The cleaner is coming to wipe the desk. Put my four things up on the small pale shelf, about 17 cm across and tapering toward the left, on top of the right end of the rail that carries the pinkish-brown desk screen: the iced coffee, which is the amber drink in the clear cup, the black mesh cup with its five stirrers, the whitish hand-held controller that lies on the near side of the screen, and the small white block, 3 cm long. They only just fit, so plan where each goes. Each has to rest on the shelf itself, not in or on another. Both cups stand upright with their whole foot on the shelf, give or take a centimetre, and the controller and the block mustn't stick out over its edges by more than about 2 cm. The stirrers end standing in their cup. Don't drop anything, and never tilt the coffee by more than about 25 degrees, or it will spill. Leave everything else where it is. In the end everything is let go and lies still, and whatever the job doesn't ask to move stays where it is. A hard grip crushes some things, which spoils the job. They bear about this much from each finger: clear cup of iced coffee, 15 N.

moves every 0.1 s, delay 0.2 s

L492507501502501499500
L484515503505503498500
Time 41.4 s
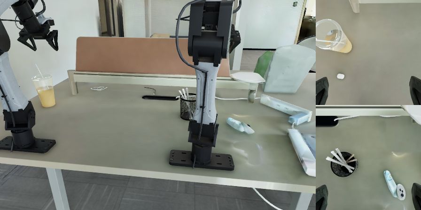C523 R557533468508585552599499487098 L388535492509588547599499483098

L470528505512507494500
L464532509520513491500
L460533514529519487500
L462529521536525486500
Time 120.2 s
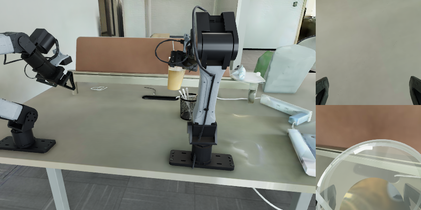C523 R529550499469538588594524523079 L411569469527578556590501456098

R556446502510512498500
R557447503509512497500
R558451504509513497500
R559457504507513497500
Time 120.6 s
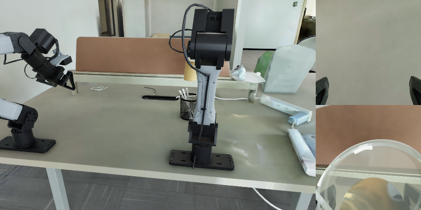C523 R549539501486536592597524506079 L411569469527578556590501456098

R559460503506514497500
R561459503507514496500
R562459504507515495500
R564459504507515495500
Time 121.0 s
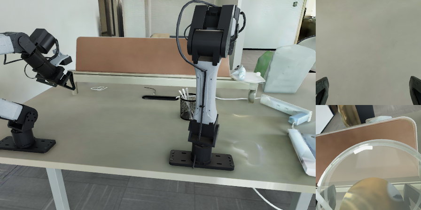C523 R569533503502536593596524489079 L411569469527578556590501456098

R565461506507515495500
R566462507507515495500
R565465513507515495500
R563467519507515495500
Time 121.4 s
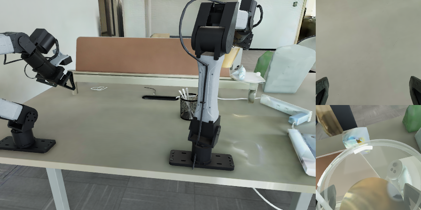C523 R590528506518537591593523473079 L411569469527578556590501456098

R557470530507514495500
R553472536507513495500
R550477541507513495500
R548480542507513494500
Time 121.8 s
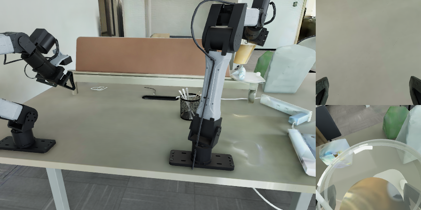C523 R609527516531537588589522460079 L411569469527578556590501456098

R541486538507512494500
R533490536507510494500
R521492526507507495500
R514491519508505495500
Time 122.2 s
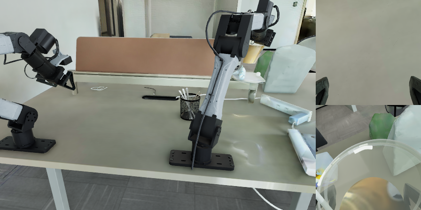C523 R624532530541538583583521449079 L411569469527578556590501456098

R507481510508504494500
R505469506510502493500
R502463505511501492500
R501462506511500493500
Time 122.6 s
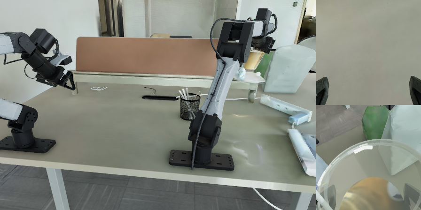C523 R627539533544541580581521445079 L411569469527578556590501456098

R501462506511500492500
R501462506511500492500
R501463505510500493500
R500467504509500494500
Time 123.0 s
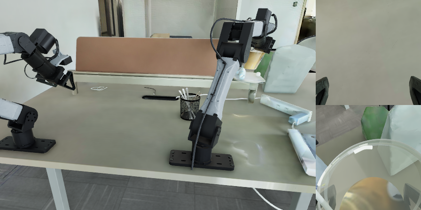C523 R628538534544540580581521445079 L411569469527578556590501456098

R501472502508500495500
R501482501505500496500
R500490499502500498500
R499494498
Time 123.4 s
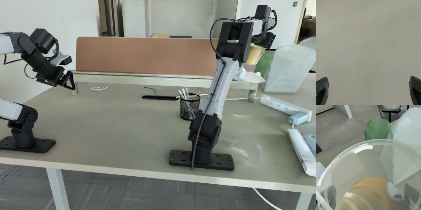C523 R628532535546532583582521447079 L411569469527578556590501456098

R499495497
R499496497
R499496497
R499496497
R499496497
R499496498
R499497498
R499499498
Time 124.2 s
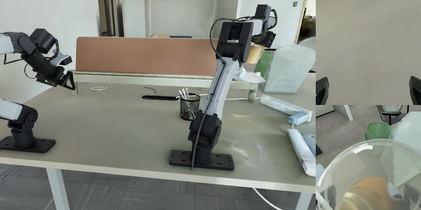C523 R628531535546531583582521447079 L411569469527578556590501456098

hold
R500503499
R500505500
R501506500
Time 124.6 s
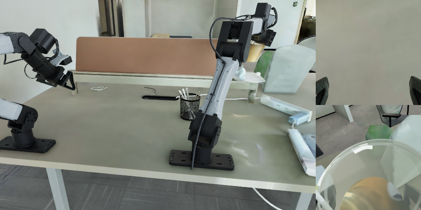C523 R628529535546529584582521447079 L411569469527578556590501456098

R501506500
R500516500
R500526499
R500534499
R502532501
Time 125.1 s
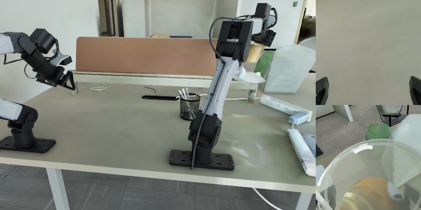C523 R627533534546532583582521447079 L411569469527578556590501456098

R503520503504500498500
R503509503506500496500
R503499503507500496500
R502501502505500497500
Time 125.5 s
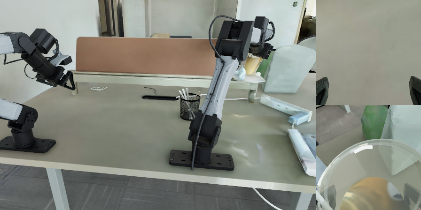C523 R627545534545536582581521446079 L411569469527578556590501456098

R502500502503500498500
R502500502
hold
hold
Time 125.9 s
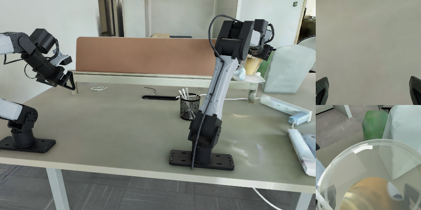C523 R627546534546532583582521447079 L411569469527578556590501456098

hold
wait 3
R501502501
R501503500
R501504500
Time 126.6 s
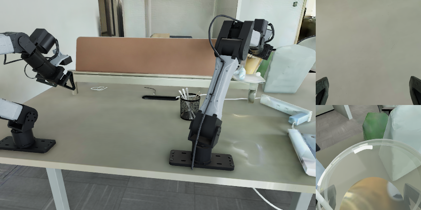C523 R627544534546530583582521447079 L411569469527578556590501456098

R501504500
R500503500
R500503500
R500503500500500500519
R500503500500500500519
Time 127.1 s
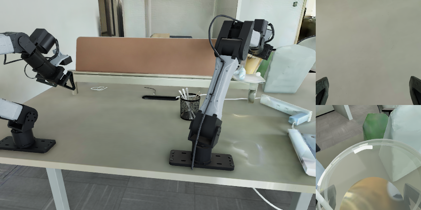C523 R627545534546530583582521447079 L411569469527578556590501456098

R500504500499500501511
R499511498497500503500
R498514498496500503500
R498513498496500503500
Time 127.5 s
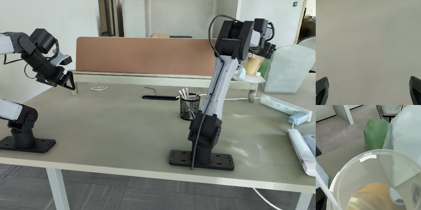C523 R628542535547526584583520448098 L411569469527578556590501456098

R498513498496500503500
R498512498496500503500
R499511498496500503500
R499508499497500502500
R500504499
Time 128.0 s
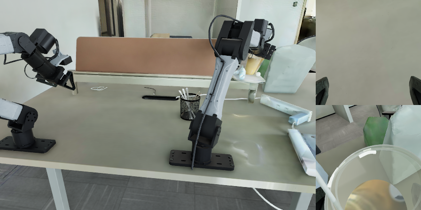C523 R627544534547529584582520447098 L411569469527578556590501456098

hold
hold
hold
hold
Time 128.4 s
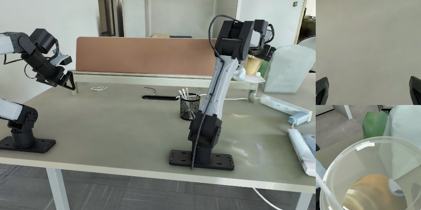C523 R627545534546531583582521447098 L411569469527578556590501456098

hold
R496497491
R492495481
R486493472501501499500
R483486470503501497500
R478486467505501496500
R473491465505500495500
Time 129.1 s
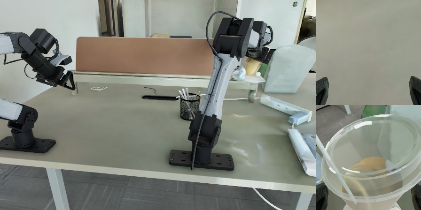C523 R622548527545535582582521446098 L411569469527578556590501456098

R465504459504500495500
R459513456503501494500
R452518455503501493500
R447517460503501491500
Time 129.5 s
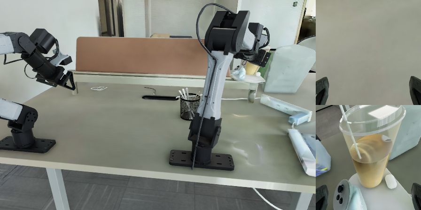C523 R611552511546535582581520446098 L411569469527578556590501456098

R442512464504501490500
R442509464504503490500
R441504464504504490500
R441502463504505491500
